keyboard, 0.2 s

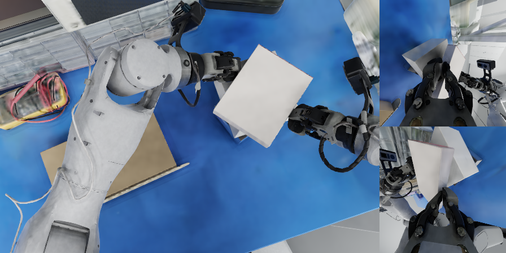R 205 693 176, -60 67 44, 63 73 -27, 0. L 94 691 279, 76 59 28, 62 -78 -4, 0. Camera 887, 0 98 21, 100 0 0

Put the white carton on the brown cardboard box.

R> a20 s3 q4 L> a26 s11 q4
